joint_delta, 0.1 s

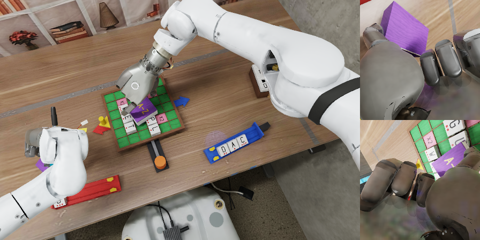R joints 24 -18 -93 -44 -108 49 -59, 594 -2 120, 48 14 -87, 28 -96 0, 92, tips -77 -113 230, -74 -222 229, -30 -138 133, -6 -138 135, 8 -150 123. L joints -5 49 96 -109 67 62 -78, 500 297 61, -38 50 -78, 85 52 -9, 82, tips -77 119 221, -81 221 220, -35 150 122, -17 156 123, 5 158 114. Camera 173 11 783, 41 -15 -90, -35 -94 0

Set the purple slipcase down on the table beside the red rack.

R500500500500500500500503t500500500i500500500 L306322784618326630503494i500500500
